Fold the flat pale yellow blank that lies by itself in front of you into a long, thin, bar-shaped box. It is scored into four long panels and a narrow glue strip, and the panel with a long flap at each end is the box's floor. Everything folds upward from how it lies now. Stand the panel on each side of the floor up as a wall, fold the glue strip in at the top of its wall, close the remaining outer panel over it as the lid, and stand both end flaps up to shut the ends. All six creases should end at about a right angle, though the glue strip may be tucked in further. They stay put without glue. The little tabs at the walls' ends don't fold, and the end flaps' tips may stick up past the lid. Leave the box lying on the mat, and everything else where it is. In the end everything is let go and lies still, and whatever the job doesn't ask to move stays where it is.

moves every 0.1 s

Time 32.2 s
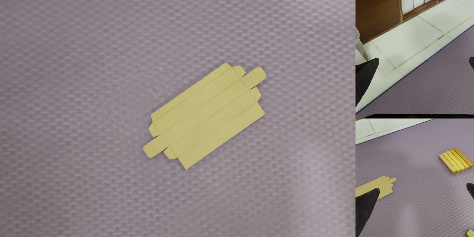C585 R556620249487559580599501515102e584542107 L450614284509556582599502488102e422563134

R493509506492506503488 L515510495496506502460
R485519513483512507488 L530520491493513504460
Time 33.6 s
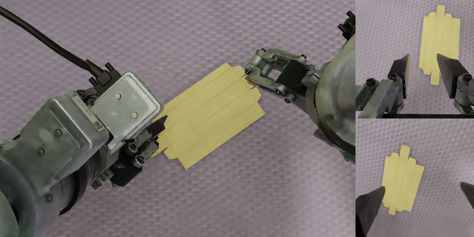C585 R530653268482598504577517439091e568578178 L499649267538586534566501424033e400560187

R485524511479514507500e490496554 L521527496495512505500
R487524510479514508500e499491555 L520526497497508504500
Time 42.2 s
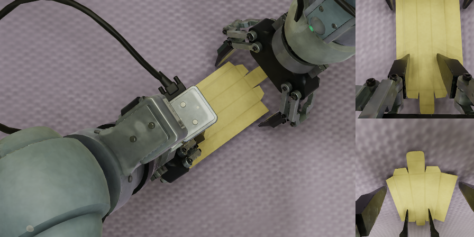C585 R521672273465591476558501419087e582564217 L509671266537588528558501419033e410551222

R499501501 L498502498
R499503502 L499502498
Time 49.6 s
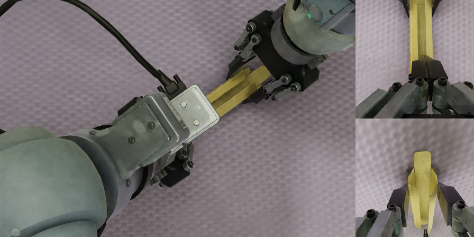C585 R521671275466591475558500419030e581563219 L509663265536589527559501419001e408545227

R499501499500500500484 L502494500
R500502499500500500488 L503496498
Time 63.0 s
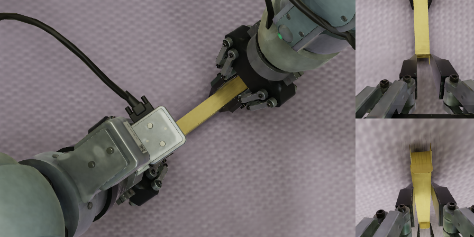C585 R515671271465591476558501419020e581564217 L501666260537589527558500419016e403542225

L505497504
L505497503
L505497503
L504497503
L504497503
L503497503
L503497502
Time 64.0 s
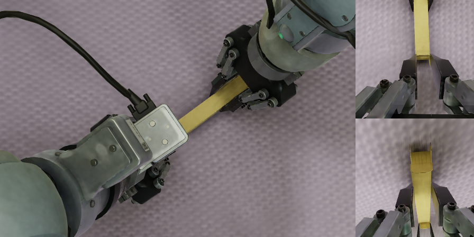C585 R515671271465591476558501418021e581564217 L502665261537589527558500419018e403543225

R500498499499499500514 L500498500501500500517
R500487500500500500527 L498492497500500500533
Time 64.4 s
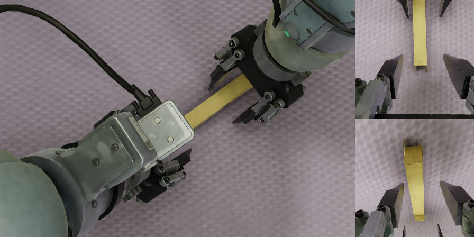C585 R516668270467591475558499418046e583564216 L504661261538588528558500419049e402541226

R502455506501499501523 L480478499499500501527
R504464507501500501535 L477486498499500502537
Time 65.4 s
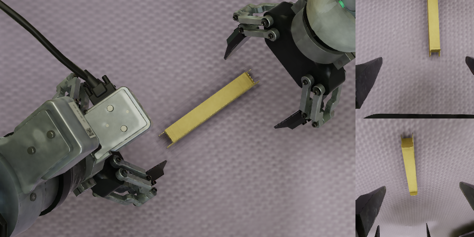C585 R522651271466591475558499419089e593561214 L494652263538588528558501419095e393533223

R500494503 L490504495
R499496502 L493505495
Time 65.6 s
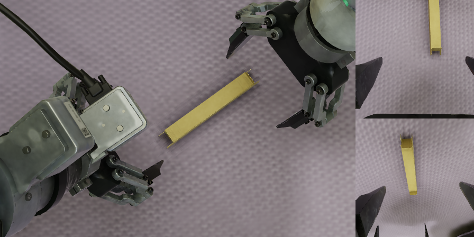C585 R523651271466591475558499419089e594560214 L494652263538588528558501419095e393533223

R498497502 L493505495
R498497502 L493505495
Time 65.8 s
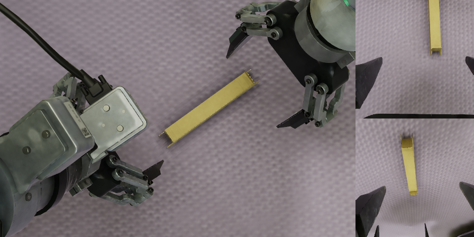C585 R523651271466591475558500419089e594560214 L494652263538588528558501419095e393533223

R498497502 L493505495
R498497502 L495504497
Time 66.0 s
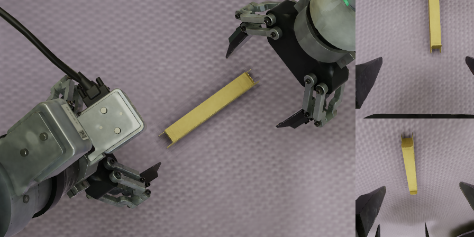C585 R522650271466591475558500419089e594560214 L493653262538588527558500418095e393533223

R499498502 L496503498
R499499502 L497502499
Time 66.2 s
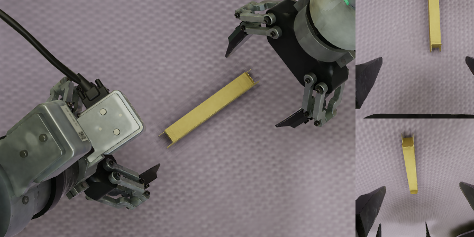C585 R522650271465591475558500419089e594560214 L493653262538589527558500419095e393533223

L498501499
hold
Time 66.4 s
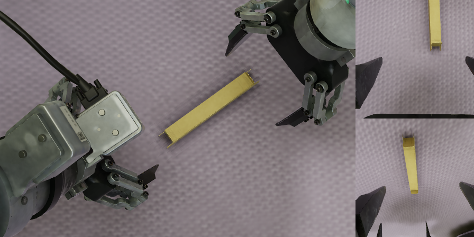C585 R522650271465591475558500419089e594560214 L492653262537589527558500418095e392533223

hold
hold
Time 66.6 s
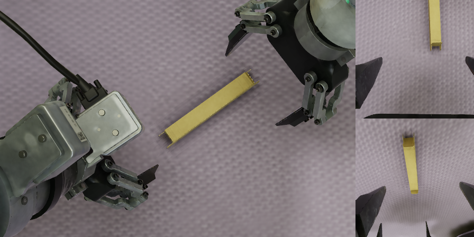C585 R522650271465591475558500419089e594560214 L492653262537589527558500418095e392533223

hold
hold
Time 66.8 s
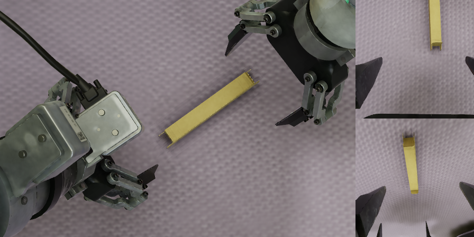C585 R522650271465591475558500419089e594560214 L492653262537589527558501419095e392533223

hold
hold
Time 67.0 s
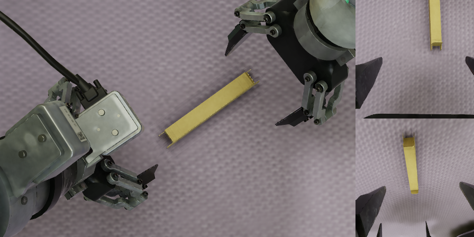C585 R522650271465591475558500419089e594560214 L492653262537589527558501419095e392533223

hold
hold
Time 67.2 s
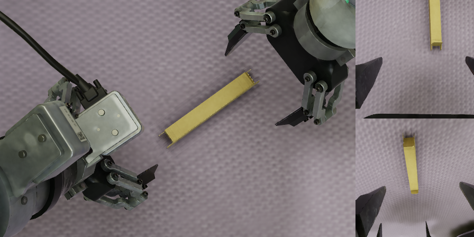C585 R522650271465591475558500419089e594560214 L492653262537589527558501419095e392533223

hold
hold
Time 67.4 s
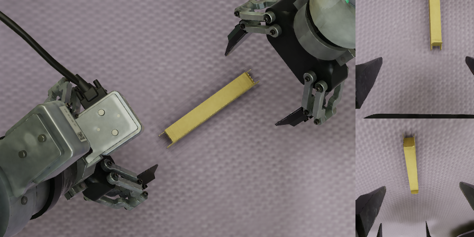C585 R522650271465591475558500419089e594560214 L492653262537589527558501419095e392533223

done
